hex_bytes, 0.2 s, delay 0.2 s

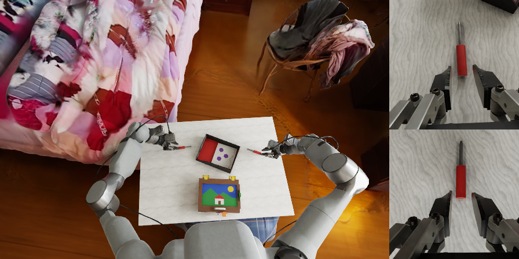R 372 1333 508, -51 84 20, 36 0 93, 26. L -108 1328 545, 53 84 9, 17 0 -99, 25. Camera 1391, -1 90 44, 100 1 0

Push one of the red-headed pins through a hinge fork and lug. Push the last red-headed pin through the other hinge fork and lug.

80180482B800800800BDB7FB7F882B800800800BD9
